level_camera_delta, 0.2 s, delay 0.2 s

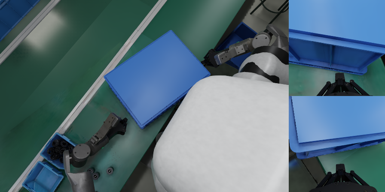R 293 791 350, -67 74 -3, -44 -36 83, 0. L -87 797 63, 56 62 55, 76 -11 -64, 0. Camera 889, 0 98 22, 100 0 0

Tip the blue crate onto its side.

R485496489500500500500 L516496511500501500500
